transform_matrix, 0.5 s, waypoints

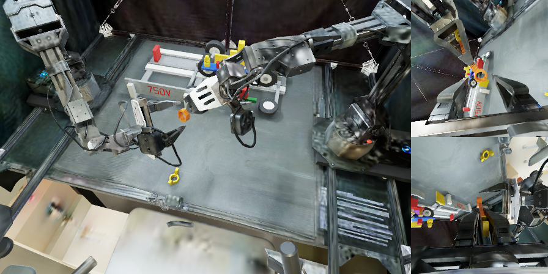R -148 -13 231, 3 59 -81, -85 45 29, 8. L -152 21 195, 73 -67 -16, -46 -29 -84, 58. Camera -563 -161 708, 57 15 -81, 25 -97 -1
right matrix: -0.533 -0.845 0.029 -0.148 -0.676 0.447 0.587 -0.013 -0.509 0.293 -0.809 0.231; gripper: 0.008
left matrix: -0.512 -0.456 0.728 -0.152 -0.687 -0.292 -0.666 0.021 0.516 -0.841 -0.164 0.195; gripper: 0.058

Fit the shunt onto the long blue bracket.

right matrix: -0.532 -0.846 0.030 -0.149 -0.678 0.447 0.583 -0.015 -0.506 0.290 -0.812 0.229; gripper: 0.000
left matrix: -0.521 -0.467 0.714 -0.188 -0.674 -0.288 -0.680 0.050 0.524 -0.836 -0.165 0.203; gripper: 0.059
